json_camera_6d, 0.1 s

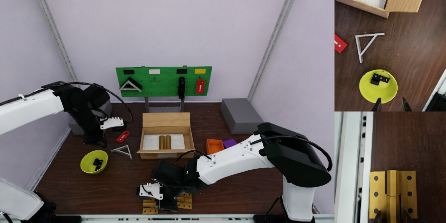R -37 349 592, -49 70 52, -3 -61 79, 25. L -243 122 602, 16 71 68, 33 61 -72, 24. Camera 664, 0 -77 -63
{"right": {"position": [-0.037, 0.349, 0.592], "rotation": [-0.874, -0.369, -0.317, -0.031, -0.608, 0.793], "gripper": 0.025}, "left": {"position": [-0.243, 0.122, 0.602], "rotation": [0.930, -0.342, 0.133, 0.328, 0.614, -0.718], "gripper": 0.024}}

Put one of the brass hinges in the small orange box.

{"right": {"position": [-0.038, 0.325, 0.573], "rotation": [-0.868, -0.377, -0.323, -0.030, -0.610, 0.792], "gripper": 0.024}, "left": {"position": [-0.243, 0.121, 0.602], "rotation": [0.930, -0.342, 0.132, 0.328, 0.615, -0.717], "gripper": 0.024}}
